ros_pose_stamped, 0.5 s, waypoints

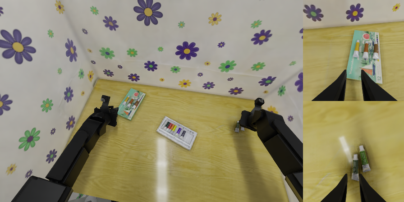R 459 -424 60, 30 -11 -95, -40 -92 -2, 20. L 520 203 93, 79 -23 -58, -29 -96 -1, 25. Base. Camera 214 28 678, 51 -1 -86, 0 -100 1
right_pose: {position: {x: 0.4592, y: -0.4237, z: 0.0602}, orientation: {x: 0.966, y: -0.204, z: 0.159, w: 0.026}}
right_gripper: {position: 0.0198}
left_pose: {position: {x: 0.5201, y: 0.2034, z: 0.0928}, orientation: {x: 0.878, y: -0.130, z: 0.457, w: 0.063}}
left_gripper: {position: 0.0246}
base: {forward: 0.0000, left: 0.0000, turn_left: 0.000}

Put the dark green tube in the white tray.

right_pose: {position: {x: 0.4589, y: -0.4302, z: 0.0500}, orientation: {x: 0.966, y: -0.203, z: 0.157, w: 0.034}}
right_gripper: {position: 0.0266}
left_pose: {position: {x: 0.5202, y: 0.2033, z: 0.0929}, orientation: {x: 0.878, y: -0.130, z: 0.456, w: 0.064}}
left_gripper: {position: 0.0253}
